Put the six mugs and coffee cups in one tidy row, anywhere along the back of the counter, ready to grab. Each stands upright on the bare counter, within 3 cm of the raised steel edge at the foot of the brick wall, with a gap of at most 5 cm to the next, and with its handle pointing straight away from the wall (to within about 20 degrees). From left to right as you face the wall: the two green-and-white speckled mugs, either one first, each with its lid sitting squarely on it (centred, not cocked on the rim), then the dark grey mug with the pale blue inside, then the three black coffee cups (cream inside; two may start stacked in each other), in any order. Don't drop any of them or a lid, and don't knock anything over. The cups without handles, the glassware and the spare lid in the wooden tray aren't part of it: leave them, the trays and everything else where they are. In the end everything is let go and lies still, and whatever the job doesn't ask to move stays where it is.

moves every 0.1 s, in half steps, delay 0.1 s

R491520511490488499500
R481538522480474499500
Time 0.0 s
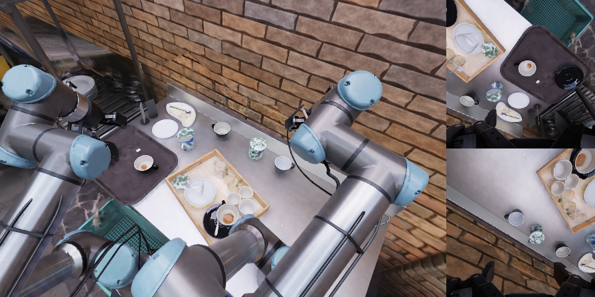C552 R569635375501587549400502500088 L411634377503587549400502502088

R470566537466456496500
R459586550455442494500
R450608562445428486500
R443622570437418482500
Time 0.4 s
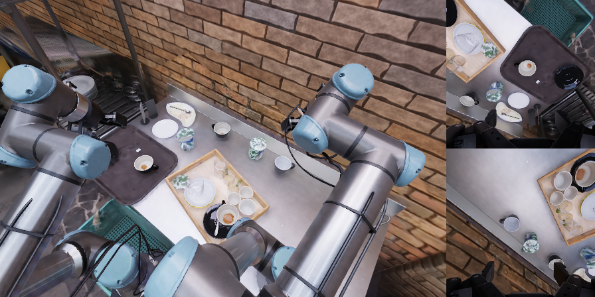C552 R565643379495593535402502481088 L411634377503587549400502502088

R439630575436412473500
R437636578436408469500
R438638580438406462500
R438638583441406455500
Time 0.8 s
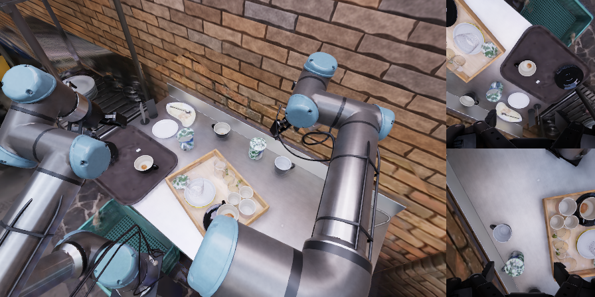C552 R558659388498600507415502447088 L411634377503587549400502502088

R439638585447406449500
R439638585450406444500
R440638586457406440500
R440636586462406436500
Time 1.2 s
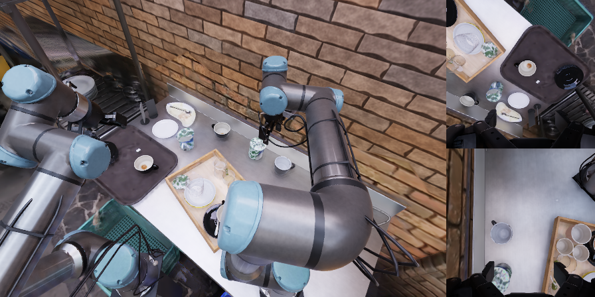C552 R551676398520597488443502418088 L411634377503587549400502502088

R441636588469406432500
R439636589475406430500
R441638588482408427500
R442640585489408426500
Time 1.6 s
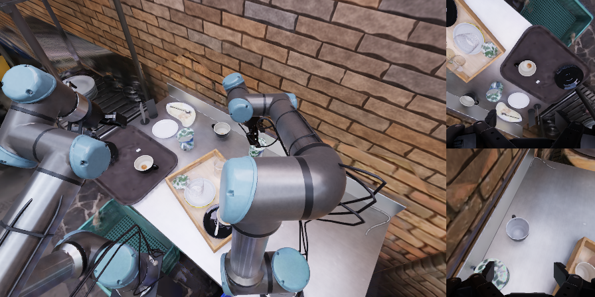C552 R544692409551585491480501402088 L411634377503587549400502502088

R444638578497412427500
R449634571504414430500
R458620555506426441500
R467610541508438451500
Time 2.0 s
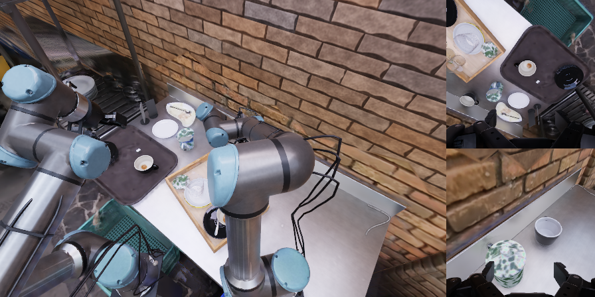C552 R538711420575564517521501402088 L411634377503587549400502502088

R478578524507458467500
R488550511504474478500
R493528504504486488500
R497514499501494494500
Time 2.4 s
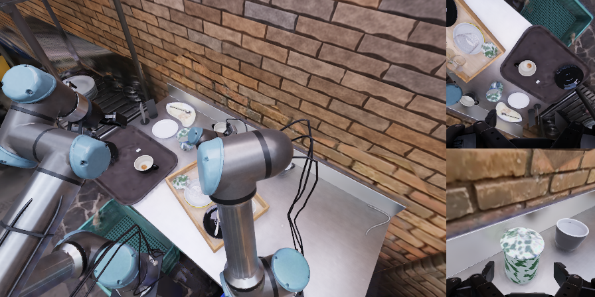C552 R536718422578556528534500406088 L411634377503587549400502502088

R498508501
R500504500
hold
hold
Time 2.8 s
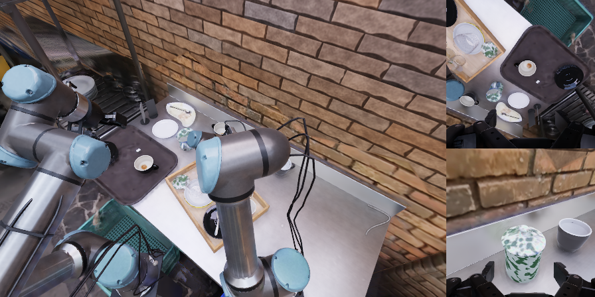C552 R535719422578555530535500406087 L411634377503587549400502502088

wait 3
R519514507
R538526513
R556538518
R565546521
R565546521
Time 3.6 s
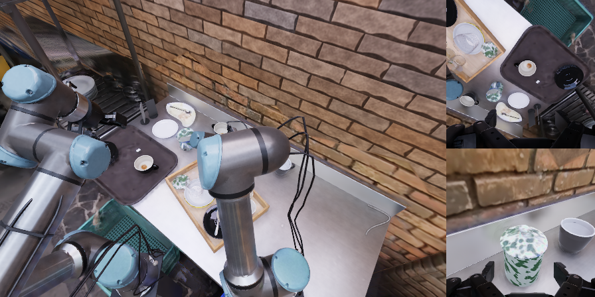C552 R540722424578555529535500406088 L411634377503587549400502502088

R562542521
R553536518
R544532516
R538526513
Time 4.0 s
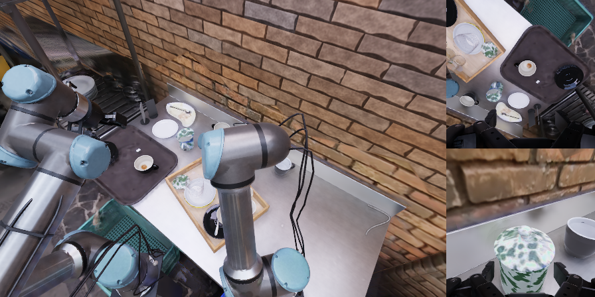C552 R547727426578555529535500406088 L411634377503587549400502502088

R532522512
R523516509
R515510504
R508506502500500500460
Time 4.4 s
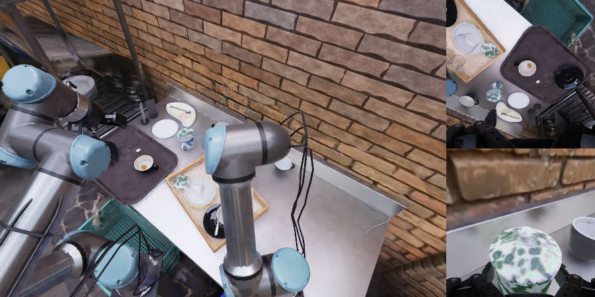C552 R550729427578555529535500406088 L411634377503587549400502502088

R504504502500500500460
R503502501500500500460
hold
R500500500500500500460
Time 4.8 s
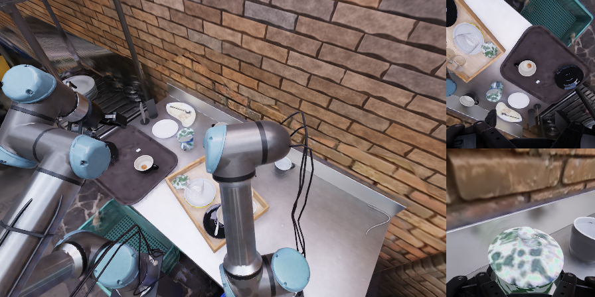C552 R551729427578555529535500406079 L411634377503587549400502502088

R500500500500500500460
R500500500500500500460
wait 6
R499496498
R498490497
R496480493
R494472492
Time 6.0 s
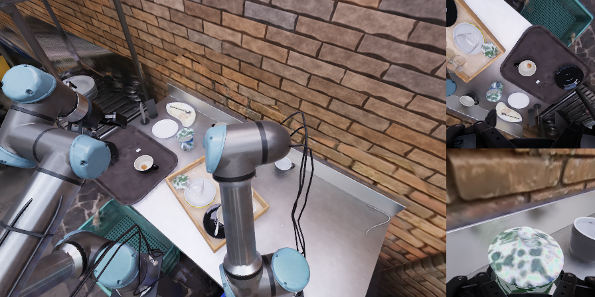C552 R551729427578555529535500406079 L411634377503587549400502502088

R492464491
R492458491
R493466493
R495474496
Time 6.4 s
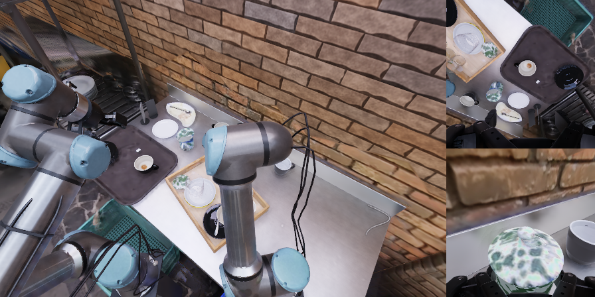C552 R550726426578555529535500406079 L411634377503587549400502502088

R496482498
R497488499
R498490501
R498492501
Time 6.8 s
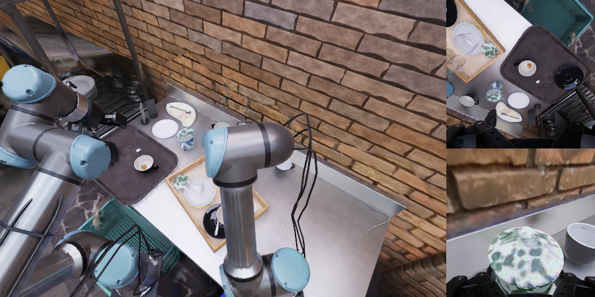C552 R550724426578555529535500406079 L411634377503587549400502502088

R498494501
R498496501
hold
hold
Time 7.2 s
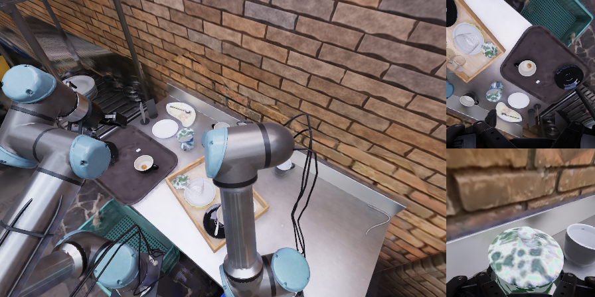C552 R550723426578555529535500406079 L411634377503587549400502502088

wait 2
R494490499500484500490
R489478498500468500490
R480474499500444500490
R472472502500424500490
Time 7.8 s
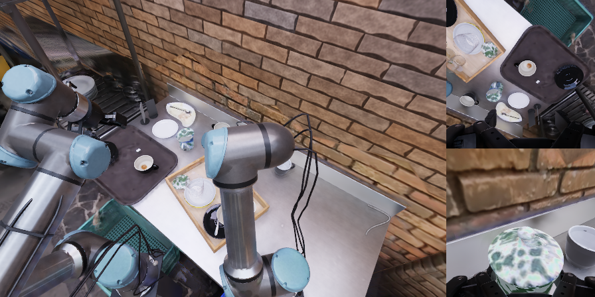C552 R549722426576555536543500410079 L411634377503587549400502502088

R466474506499410498490
R461476510501402497490
R457480515502396496490
R453484517502394496490
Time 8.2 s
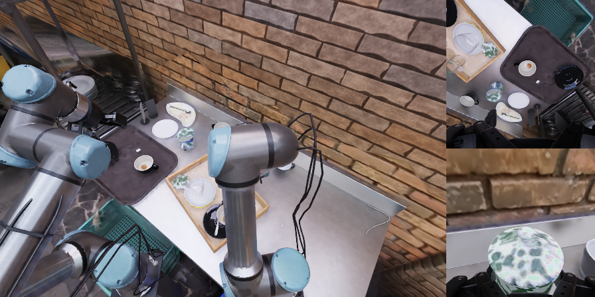C552 R545720427557556560573500431079 L411634377503587549400502502088

R452488518503392498490
R452490518503392498490
R452494518503392498490
R451498516503394498490
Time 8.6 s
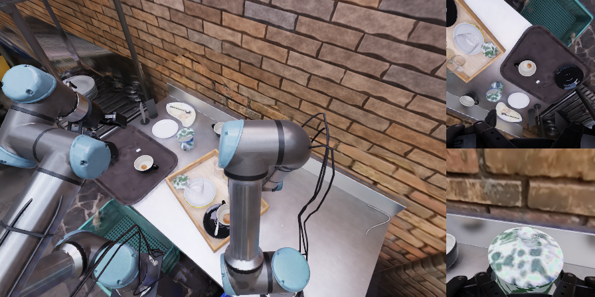C552 R539719430525556579595500470079 L411634377503587549400502502088

R454506514503394498490
R457514512504394499490
R464522507503394501490
R469532504503394501490
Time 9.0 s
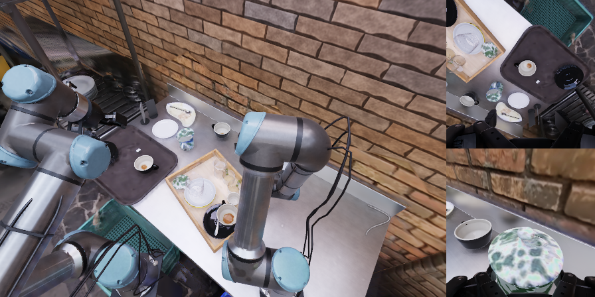C552 R533720432489555583599500514079 L411634377503587549400502502088

R478536500501414502490
R487536499504434502490
R493534497502458503490
R496534498501476502490
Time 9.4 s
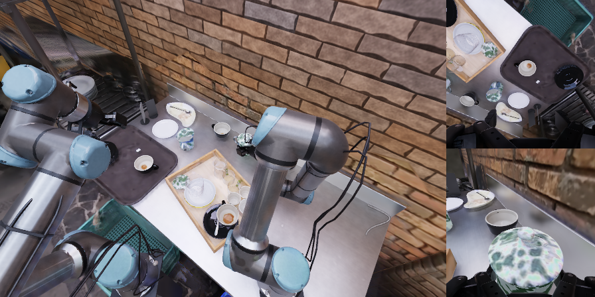C552 R531725432461555574588500547079 L411634377503587549400502502088

R499530498501488502490
R500528500
R500522500
R500514500
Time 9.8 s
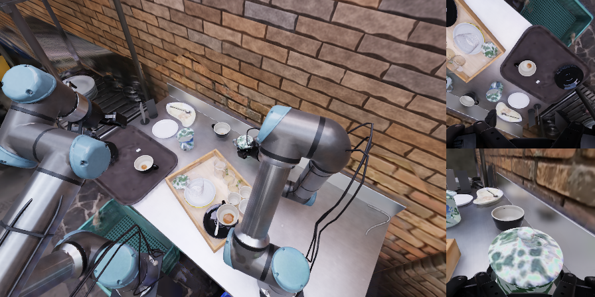C552 R531728432457555572586500551079 L411634377503587549400502502088

R500508500500500500514
R500504500500500500508
R500502500500500500508
R500502500500500500508
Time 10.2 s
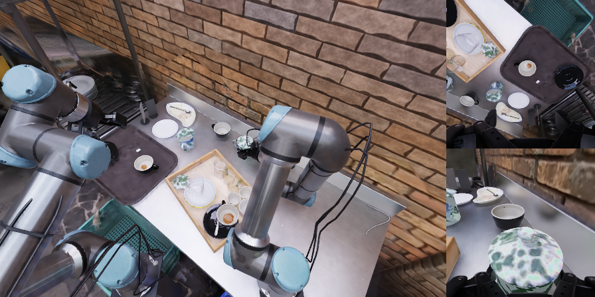C552 R531729432457554572586500551080 L411634377503587549400502502088

R500502500500500500507
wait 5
R507492488
R513484479
R522472461
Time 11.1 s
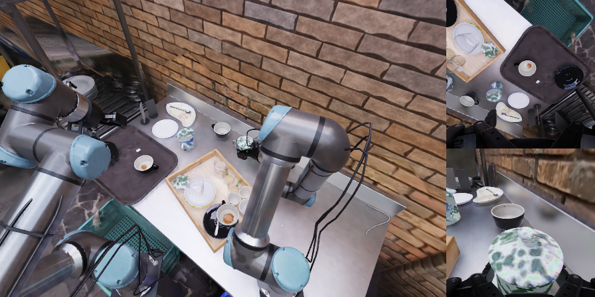C552 R531729432457555572586500551087 L411634377503587549400502502088

R530460448
R541442432
R546426418
R545416427493524497500
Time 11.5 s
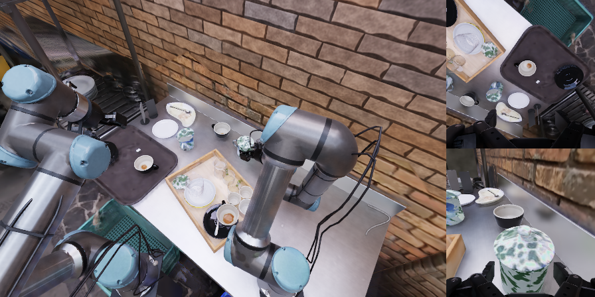C552 R535724425457555572586500551087 L411634377503587549400502502088

R539410435489550495500
R530410455481576493500
R523410470478594493500
R510408486475606495500
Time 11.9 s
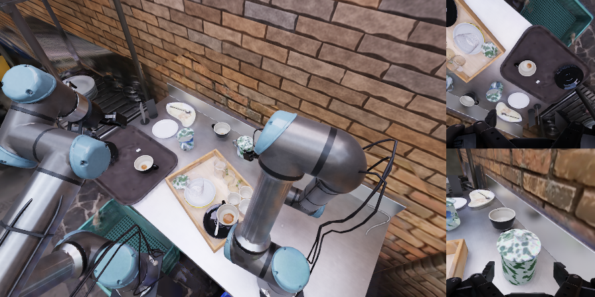C552 R539714419475560576595500532087 L411634377503587549400502502088

R499408498474610498500
R483414514476614500494
R471422525477614501494
R456436535477614506485
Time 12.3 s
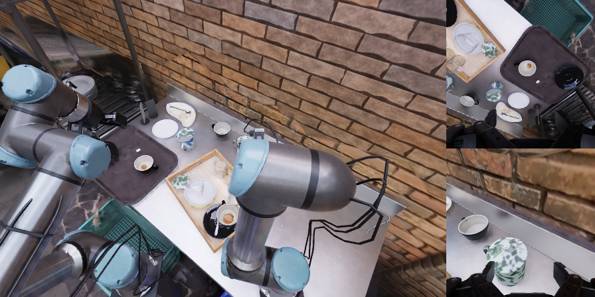C552 R539705419510570571599501486087 L411634377503587549400502502088

R446448539478614507485
R438460544480614509481
R435472546479614512482
R433480547481614515480
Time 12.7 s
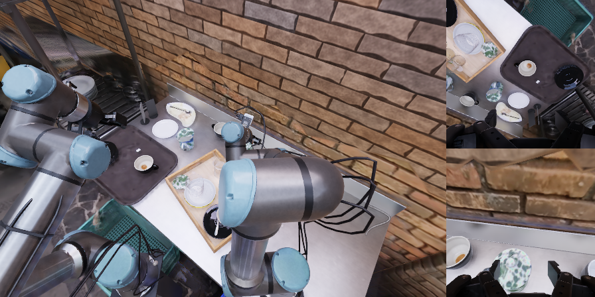C552 R533700424536578551581501441072 L411634377503587549400502502088

R431488549482614517482
R430496547485614520480
R430502547488614522482
R430510547490614524481
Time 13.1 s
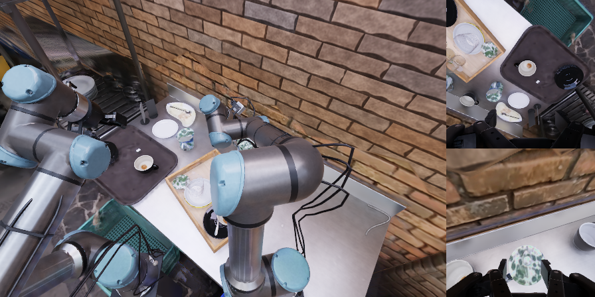C552 R525699431548584524545501410053 L411634377503587549400502502088

R432516546493614526481
R437530542496614527488
R441542537499614527490
R457558529502608525500
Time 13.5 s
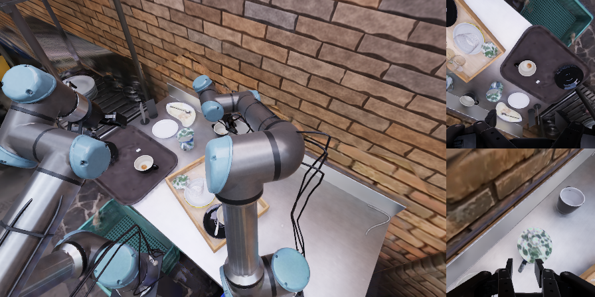C552 R517702437543590500499501400035 L411634377503587549400502502088

R470570520504602524500
R482556512504574517500
R490540507502550511500
R495524503502528506500
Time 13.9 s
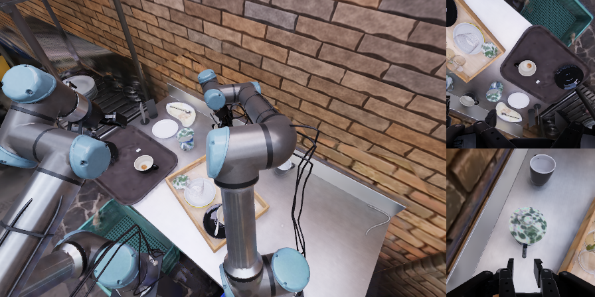C552 R513709439533594487461501408034 L411634377503587549400502502088

R498512501499514503500
R500506500499506503500
hold
hold
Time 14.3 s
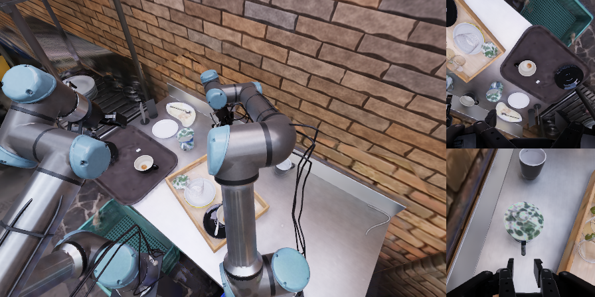C552 R513711439530594485456500410034 L411634377503587549400502502088

hold
hold
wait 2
R509524496
R518550490
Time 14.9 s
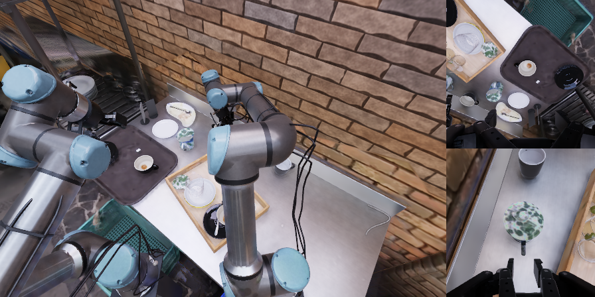C552 R513711439530594485456500410034 L411634377503587549400502502088

R527576487
R533594485
R533594485
R530588484
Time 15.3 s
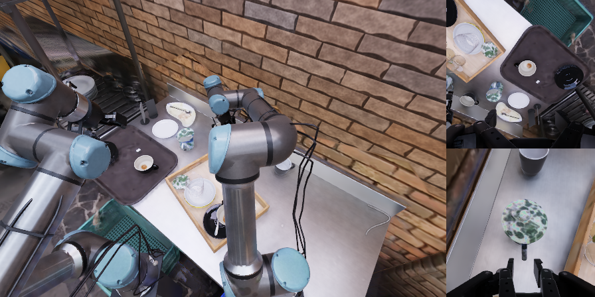C552 R516720438530594485456500410034 L411634377503587549400502502088

R525574488
R521562488
R514546493499500498466
R511534495499500498466
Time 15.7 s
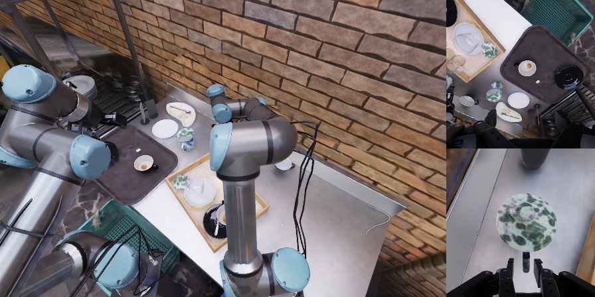C552 R519728436530594485456500410034 L411634377503587549400502502088

R507520496499500498466
R505512497
R503508498500500500480
R502506499500500500489
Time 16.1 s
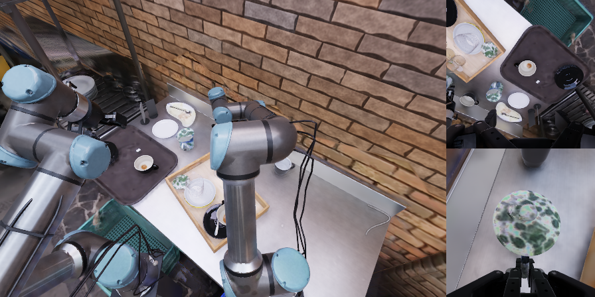C552 R520730436530594485456500410011 L411634377503587549400502502088

R502492499500500500489
R501478497500500500489
R501452497
R501426497
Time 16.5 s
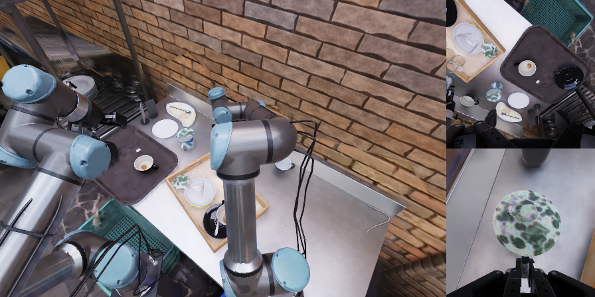C552 R520730435531594485456499410011 L411634377503587549400502502088

R499400503
R499386503
R499408503
R501434502
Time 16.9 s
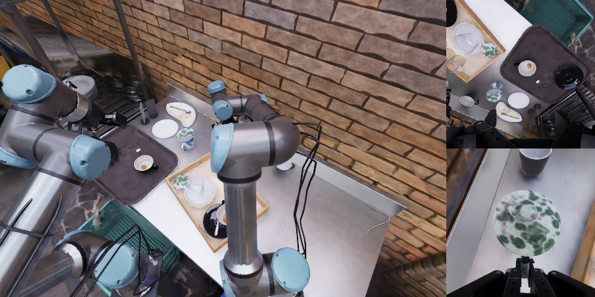C552 R520718436530594485456500410011 L411634377503587549400502502088

R500460500
R500478500
R500486500
R499492503
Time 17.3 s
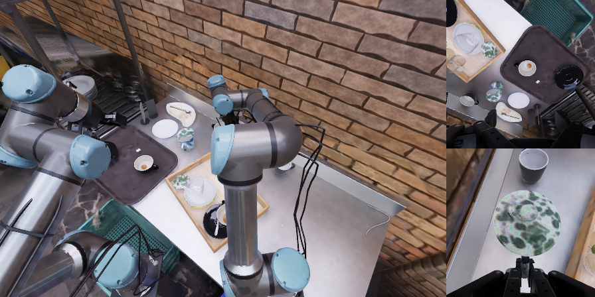C552 R520714436530594485456500410011 L411634377503587549400502502088

R499494503
R499496503
hold
hold
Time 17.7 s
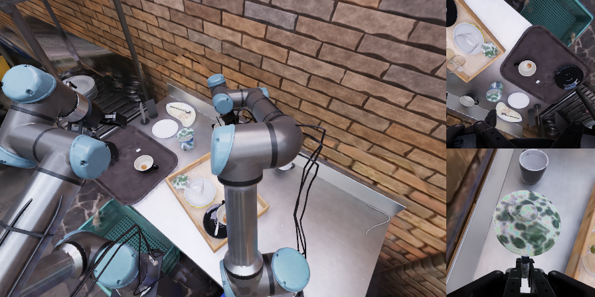C552 R520713436530594485456500410011 L411634377503587549400502502088

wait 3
R495512496500488500490
R489522495500476500490
R489526495500452500490
R491522497500432500490
R494518499499416498490
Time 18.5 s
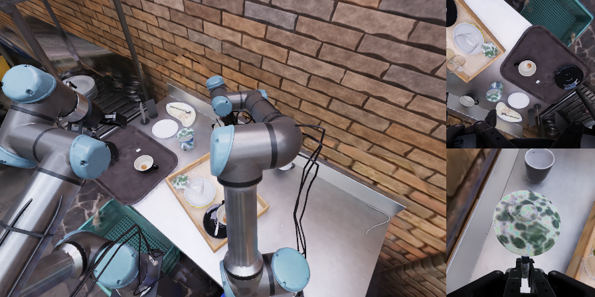C552 R519715436532594489468500405011 L411634377503587549400502502088

R496514501499406498490
R496512501499402498490
R497510499499400498490
R497510499500400500490
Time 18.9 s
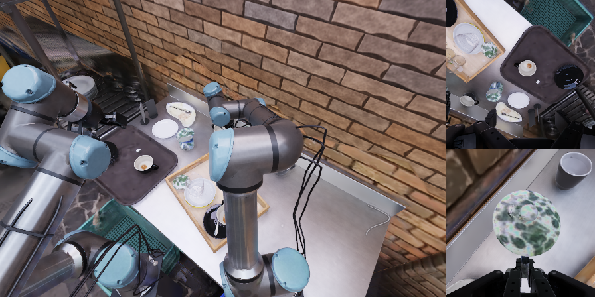C552 R518717436534594502506500400011 L411634377503587549400502502088

R497510499500398500490
R497510499500398500490
R498510501502398499490
R498510501502400499490
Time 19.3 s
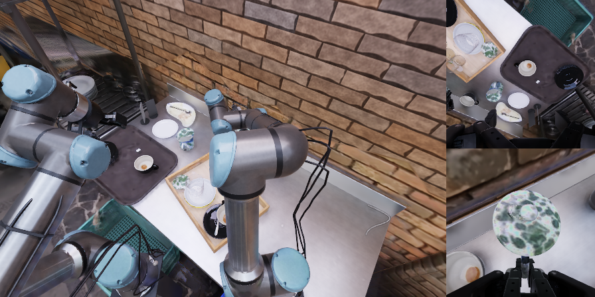C552 R518718436530594516547500412011 L411634377503587549400502502088

R498510501502400499490
R498528501502424499490
R497544502499448498490
R498554501499472498490
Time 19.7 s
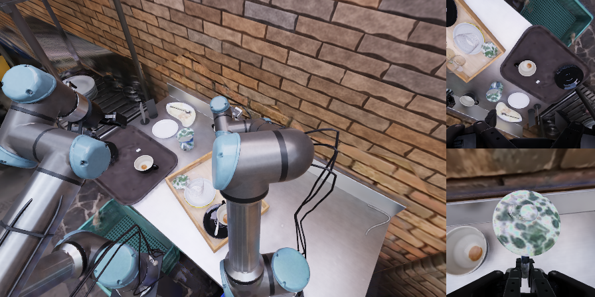C552 R518720437522594526576501435011 L411634377503587549400502502088

R498558501499486498490
R500558500500494500490
R501552502
R503544501
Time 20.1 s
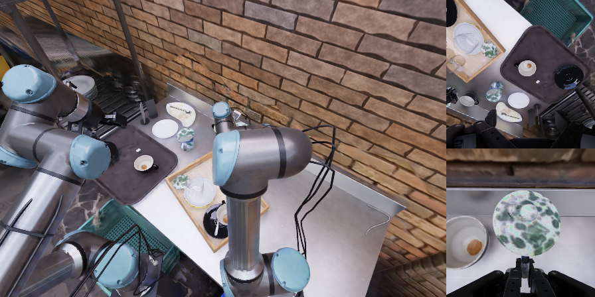C552 R517726437521594528579500439011 L411634377503587549400502502088

R503538501
R502528499
R502520499
R501512497497500499523
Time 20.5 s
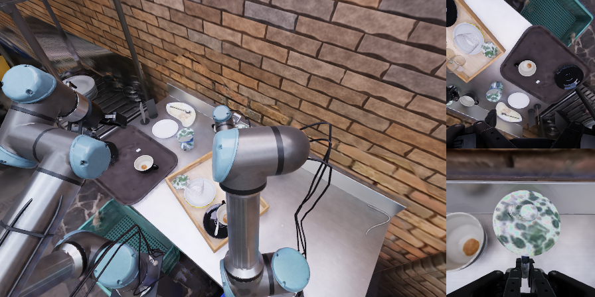C552 R518730438521594528580501439011 L411634377503587549400502502088

R501506497497500499523
R501504497497500499523
R501504497497500499523
R500500500500500500514
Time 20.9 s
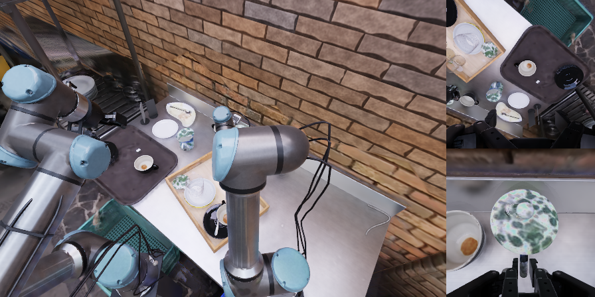C552 R518731437521594527580500439034 L411634377503587549400502502088

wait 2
R496476493
R489456488
R490424475
R491400465
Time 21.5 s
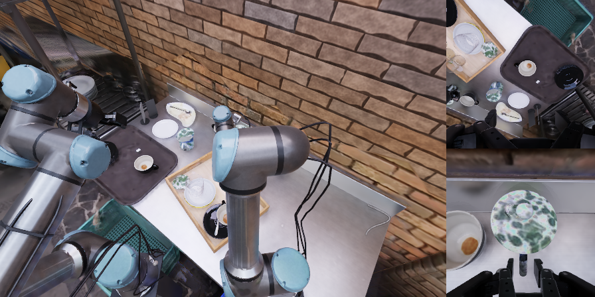C552 R517728436521594527580500439034 L411634377503587549400502502088

R514390452497480502500
R536390442493458504500
R566414436487432506500
R589438435484412508500
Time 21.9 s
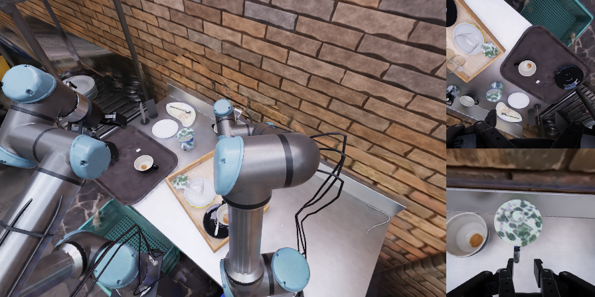C552 R520715431517595527585500448034 L411634377503587549400502502088

R607464437483398507500
R616482439480392506500
R622494442481388503500
R625500442479386502500
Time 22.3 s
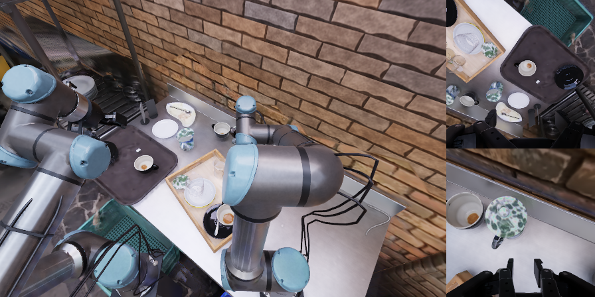C552 R533711424503597523599499488034 L411634377503587549400502502088

R626502444480386499500
R628504443479384497500
R628504443479384495500
R629504445480384492500
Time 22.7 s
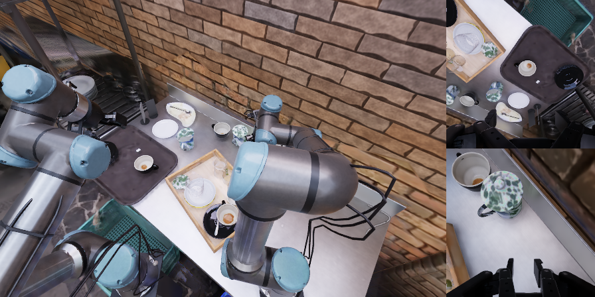C552 R548712417495599514593500536034 L411634377503587549400502502088

R630502446482384488500
R630504446484384487500
R632504445484384484500
R632504445486386483500
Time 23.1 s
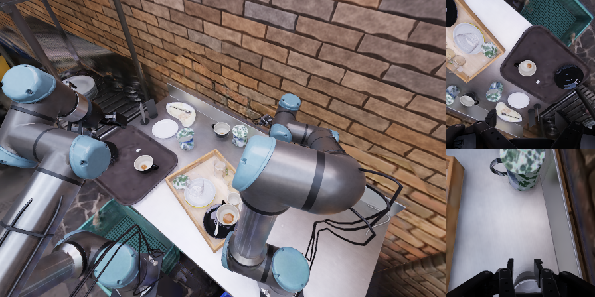C552 R564713411496600504566500575034 L411634377503587549400502502088

R633504447489386481500
R631502448491388480500
R621504450493400483500
R610504455496412483500
